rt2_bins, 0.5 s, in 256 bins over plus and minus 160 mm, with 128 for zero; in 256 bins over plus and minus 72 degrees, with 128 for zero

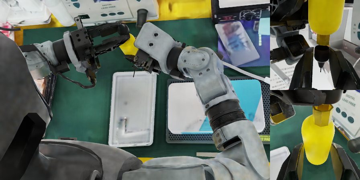R 286 -5 50, 34 89 -32, 93 -36 -1, 34. L 289 -2 123, 42 -90 -14, 91 42 1, 20. Camera 1 -196 698, 28 25 -93, 10 -97 -23

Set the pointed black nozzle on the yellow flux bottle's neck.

0 128 128 128 128 128 128 255 127 129 119 128 129 128 255
